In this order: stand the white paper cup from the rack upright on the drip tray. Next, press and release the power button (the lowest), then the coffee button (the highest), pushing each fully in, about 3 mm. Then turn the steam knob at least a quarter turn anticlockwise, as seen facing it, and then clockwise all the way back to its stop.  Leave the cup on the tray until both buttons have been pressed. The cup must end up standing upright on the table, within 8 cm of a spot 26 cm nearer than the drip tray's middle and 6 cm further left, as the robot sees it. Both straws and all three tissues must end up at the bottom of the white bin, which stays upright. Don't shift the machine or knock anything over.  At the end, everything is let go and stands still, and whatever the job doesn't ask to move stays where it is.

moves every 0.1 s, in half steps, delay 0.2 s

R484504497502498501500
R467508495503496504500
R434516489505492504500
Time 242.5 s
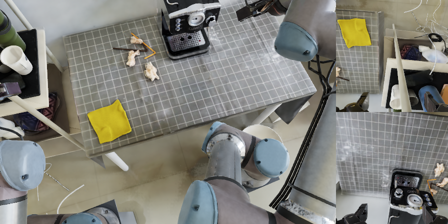C569 R558647383484587547407502463088 L389648318483588545406499467088

R408522485507488508500
R366532479510482511500
R334540473511476514500
R305548468515472516500
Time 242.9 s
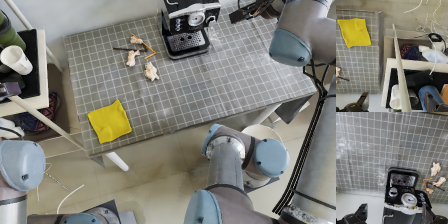C569 R552648382481586548408501461088 L389648318483588545406499467088

R285552463516470518500
R275554460516470518500
R270556458516468518500
R268558457516468518500
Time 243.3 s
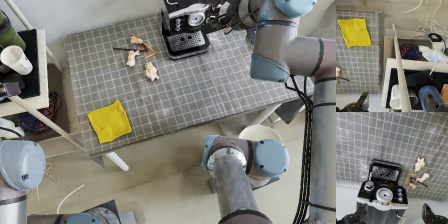C569 R533653379472582550412499452088 L389648318483588545406499467088

R266558456516468518500
R265558454517468519500
R265558454517468521500
R265558454517468521500
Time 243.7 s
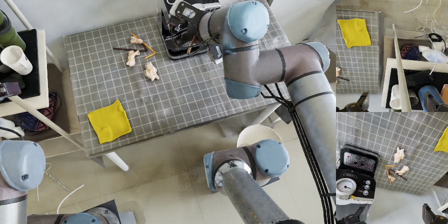C569 R502660375458575550420496440088 L389648318483588545406499467088

R265558454517468521500
R265558454516468518500
R265558454516468518500
R265558454516468518500
